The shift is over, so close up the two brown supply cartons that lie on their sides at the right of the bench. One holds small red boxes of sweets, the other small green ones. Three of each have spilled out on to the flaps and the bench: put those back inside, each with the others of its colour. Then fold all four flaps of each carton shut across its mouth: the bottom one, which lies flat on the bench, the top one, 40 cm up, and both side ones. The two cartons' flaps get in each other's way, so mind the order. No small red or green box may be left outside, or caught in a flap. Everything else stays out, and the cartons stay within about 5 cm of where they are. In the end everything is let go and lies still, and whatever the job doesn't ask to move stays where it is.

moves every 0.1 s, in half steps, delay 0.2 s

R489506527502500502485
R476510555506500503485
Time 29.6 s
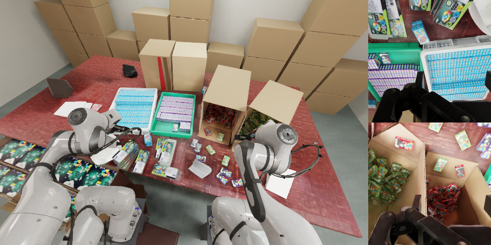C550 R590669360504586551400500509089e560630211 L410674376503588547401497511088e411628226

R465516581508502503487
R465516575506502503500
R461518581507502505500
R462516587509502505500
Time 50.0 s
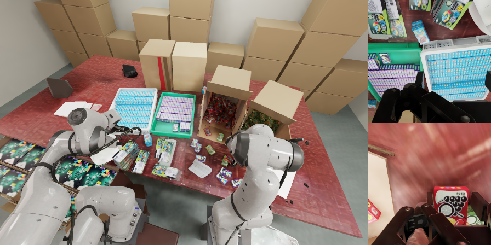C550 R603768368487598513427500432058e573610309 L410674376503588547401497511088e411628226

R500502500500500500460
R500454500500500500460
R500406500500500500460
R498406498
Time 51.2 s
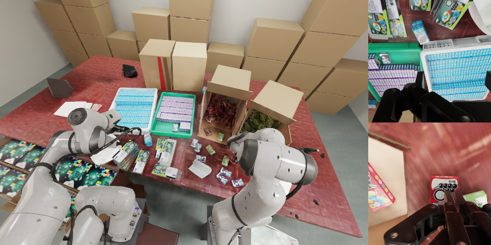C550 R606758369490599513428502431005e574606299 L410674376503588547401497511088e411628226

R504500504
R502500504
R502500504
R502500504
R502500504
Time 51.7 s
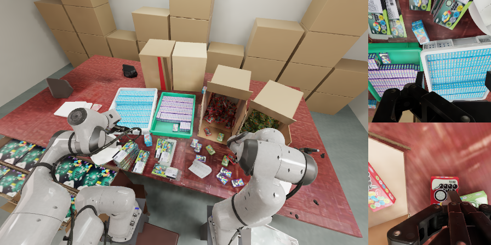C550 R606758369490599513427502431000e574606299 L410674376503588547401497511088e411628226

R503500508498498502540
R503500510496498504540
R503502512495498507540
R503506512493498507540
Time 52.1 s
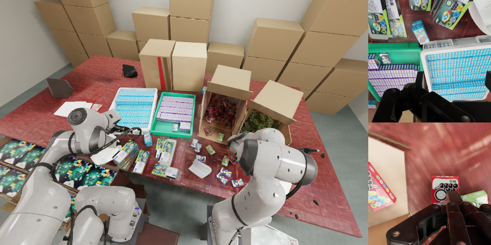C550 R606757370490599513427502431003e574606299 L410674376503588547401497511088e411628226

R505512509493498507540
R507518509493496507540
R509524505495498505534
R508528503496498502525
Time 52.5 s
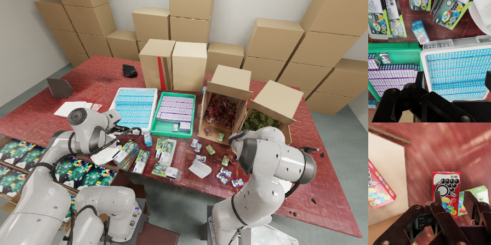C550 R606757371486598511428498431039e574606300 L410674376503588547401497511088e411628226

R508536501498498502516
R506540501498498502507
R504532502
R506532503
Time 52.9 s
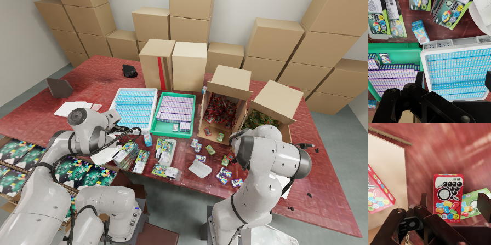C550 R606760372484598509428495430073e574608304 L410674376503588547401497511088e411628226

R504530504
R504528504
R506524503
R506524503
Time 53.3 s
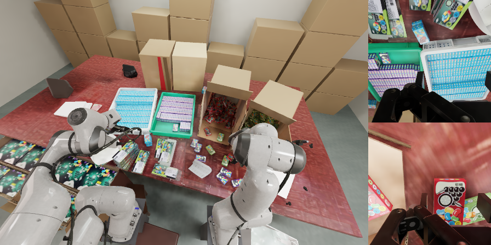C550 R606763372483598508429494430073e574610308 L410674376503588547401497511088e411628226

R508524503
R508522503
R508520503
R508518503
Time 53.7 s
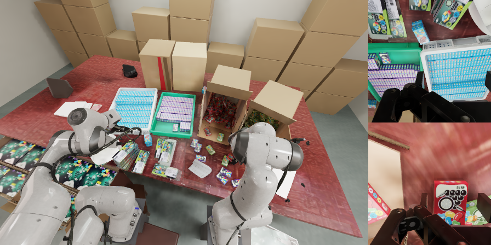C550 R605766372482598508429493430073e574611311 L410674376503588547401497511088e411628226

R508514503
R508512503
R508510503
R508508503
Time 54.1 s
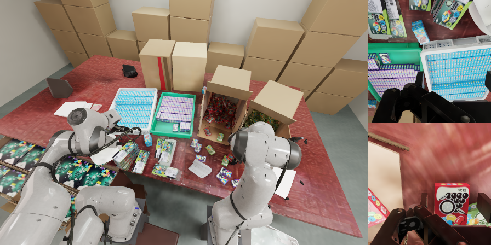C550 R606768372482598508429493430073e574612312 L410674376503588547401497511088e411628226

R506506501
R504504500
hold
hold
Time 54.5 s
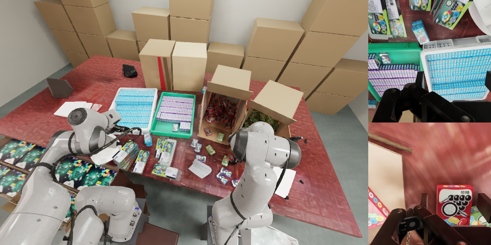C550 R606768372483598508429494430073e574613313 L410674376503588547401497511088e411628226

hold
hold
R500500500500500500460
R500500502500500500460
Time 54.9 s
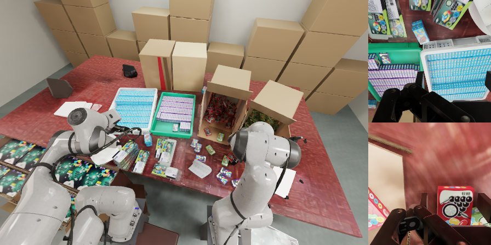C550 R607769372484598508429494430073e574613313 L410674376503588547401497511088e411628226

R500500500500500500460
R500500500500500500460
R500500500500500500460
R500500500500500500460
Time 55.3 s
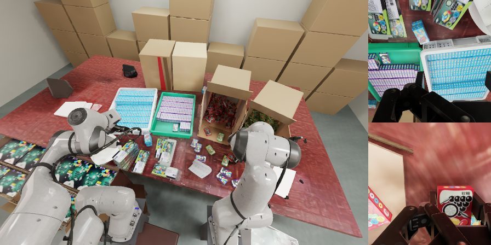C550 R607769372484598509429494430048e574613313 L410674376503588547401497511088e411628226

R500480500500500500460
R500460500500500500460
R500432500
R496408498
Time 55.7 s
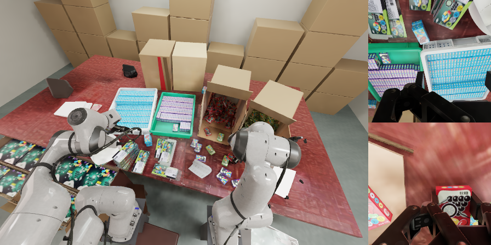C550 R607768372484598509429495430046e574612313 L410674376503588547401497511088e411628226

R487418493
R478440486501504506490
R475464479499504506490
R479484476496502504490
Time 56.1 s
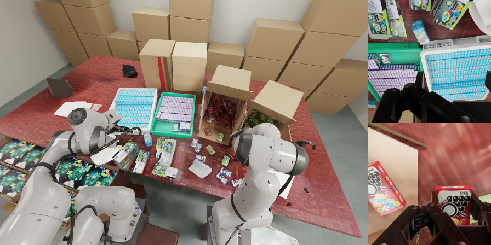C550 R610760375486599509429497429046e575609307 L410674376503588547401497511088e411628226

R481490478494502503490
R484492482494502503490
R484490488
R489490493
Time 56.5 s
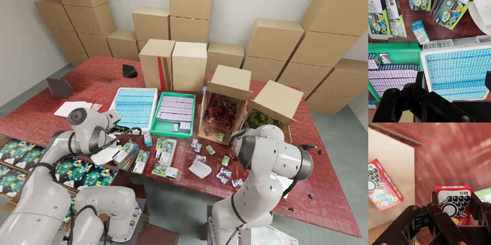C550 R608758373485598509429496430046e575608303 L410674376503588547401497511088e411628226

R496492496
R500496498
hold
hold
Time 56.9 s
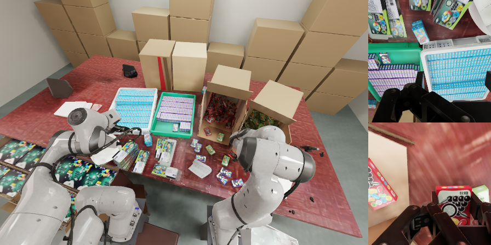C550 R606757372484598508428494430046e575607301 L410674376503588547401497511088e411628226

hold
R502502502
R502502502
R502502502
R502502502
R502502502
R502502502
R476488505502508500490
R451474510504518500490
R425460513508524497490
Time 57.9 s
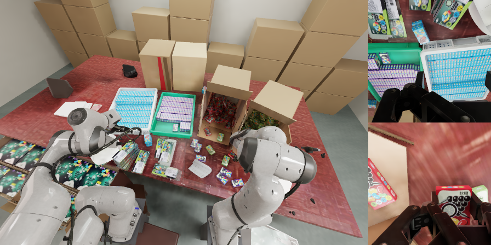C550 R606756372484598508428494431046e575606300 L410674376503588547401497511088e411628226

R431460510510520497490
R425454509512522497490
R424450507512526499490
R421446511512532497490
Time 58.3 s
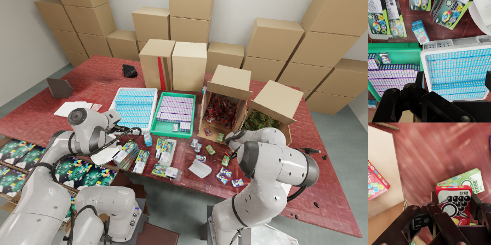C550 R599754374485598510423495437046e574605297 L410674376503588547401497511088e411628226

R436456508512524499490
R441460525512528497490
R444464541512532497490
R449470548510532497490
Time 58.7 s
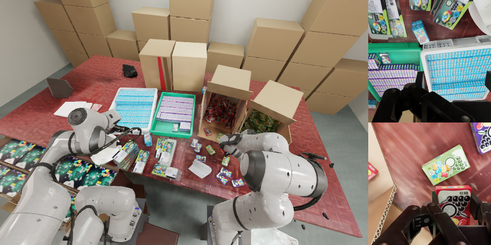C550 R588747376488598515414498448046e573603288 L410674376503588547401497511088e411628226

R459480565508534497490
R473488582508534497490
R485494598505536495490
R495504609503536494490
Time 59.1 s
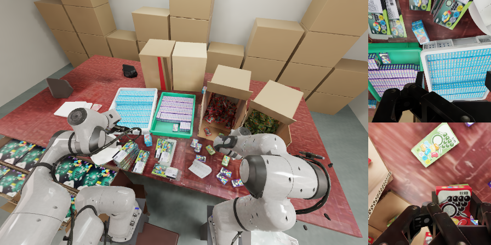C550 R581743381492598519408500461046e572603285 L410674376503588547401497511088e411628226

R498514615501534494490
R500520619501534494490
R499524595502524496490
R497524595502524496490
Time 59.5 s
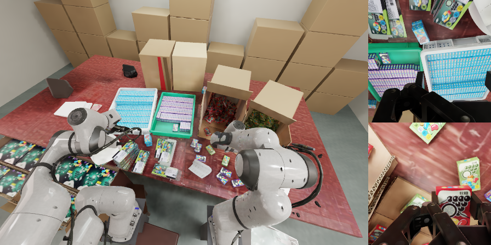C550 R578740396498597523402503480046e569604293 L410674376503588547401497511088e411628226

R497522597502526496490
R497518607502530496490
R496516587502522498490
R498518589500524496490
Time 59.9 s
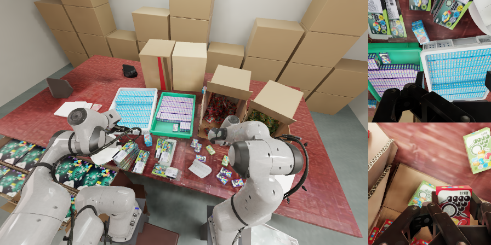C550 R578741408502597524400504493046e567607303 L410674376503588547401497511088e411628226

R499520593498526496490
R500518603498530496490
R498518585498522496490
R500520589500522496490
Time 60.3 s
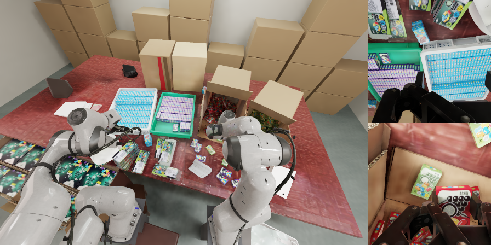C550 R577741420506597525400505506046e564611311 L410674376503588547401497511088e411628226

R501522593499526494490
R502522602499530494490
R502522586497522494490
R505526590502516496490
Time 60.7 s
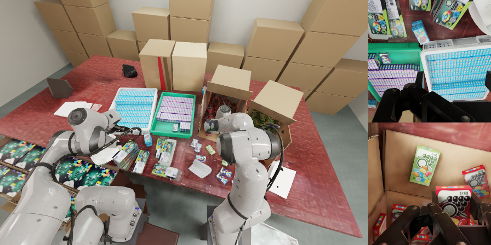C550 R577742432510596525402505519046e561616319 L410674376503588547401497511088e411628226

R511528593504514496490
R516530603506514497490
R514528583504510498490
R516532587506506499490
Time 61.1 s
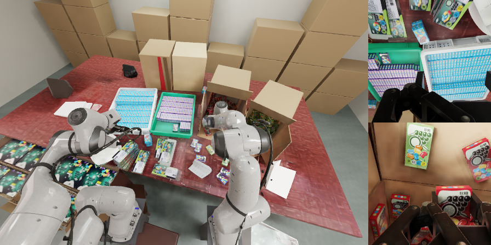C550 R578743443514596526404507528046e558623326 L410674376503588547401497511088e411628226

R521534588508504499490
R525534592510502501490
R520534582510502501490
R515536575510500503490
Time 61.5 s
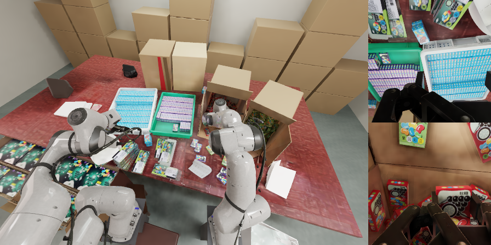C550 R581744454517594529405508531046e558629333 L410674376503588547401497511088e411628226

R510538567508500503490
R505536560508498503490
R504532554508498503490
R502530548506498503490
